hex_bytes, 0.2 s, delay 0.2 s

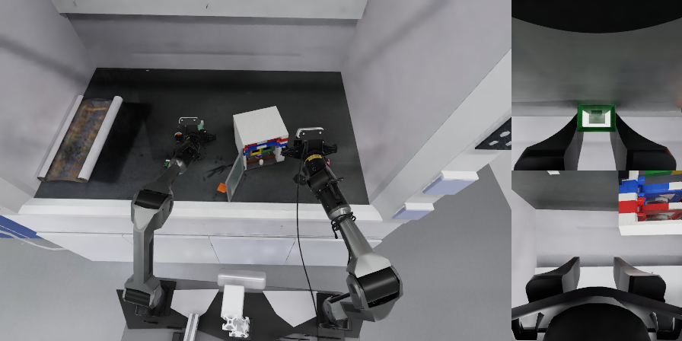R 160 706 538, -7 38 92, -100 0 -8, 39. L -228 922 734, -1 53 85, -100 0 -2, 26. Camera 940, 1 86 51, 100 -1 0

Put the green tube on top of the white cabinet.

8008008008008008008A575C7F277D7F07D07F0FFF
